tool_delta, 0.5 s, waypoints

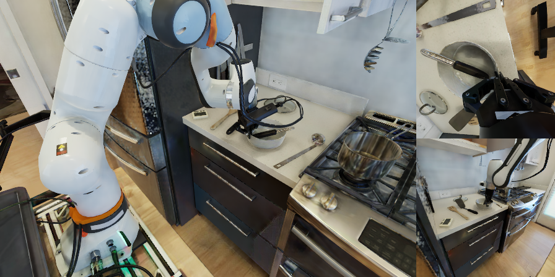R 163 597 822, 18 98 11, -90 21 -38, 7. Camera 652, -2 60 80, 100 3 0

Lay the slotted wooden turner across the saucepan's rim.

R502508500500503499533
